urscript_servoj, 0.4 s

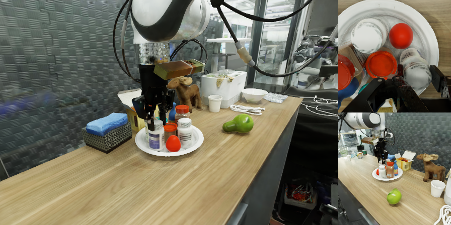R joints 15 23 -4 -101 1 123 10, 634 128 83, -2 0 -100, 0 100 0, 39. Camera 299 432 298, 64 -68 -37, -73 -68 -3
servoj([0.2590, 0.3972, -0.0666, -1.7626, 0.0195, 2.1388, 0.1706])
rq_move(135)

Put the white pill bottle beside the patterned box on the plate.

servoj([0.2610, 0.3968, -0.0667, -1.7734, 0.0163, 2.1617, 0.1746])
rq_move(91)
